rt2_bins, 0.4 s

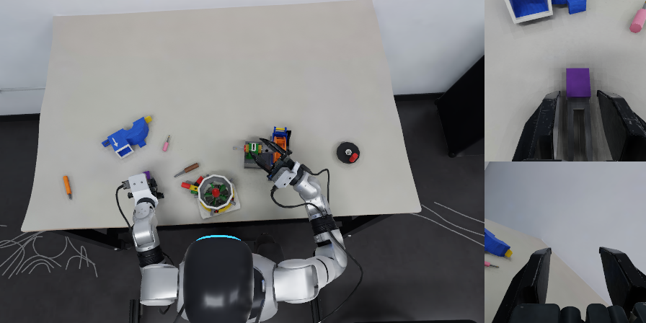R 328 -77 212, 56 78 28, 56 -60 57, 40. L 302 256 19, 80 19 -57, 23 -97 0, 29. Camera -10 -36 1051, 34 0 -94, -1 -100 -1

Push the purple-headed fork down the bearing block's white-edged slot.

0 128 128 128 128 128 128 133 134 130 124 128 128 128 163
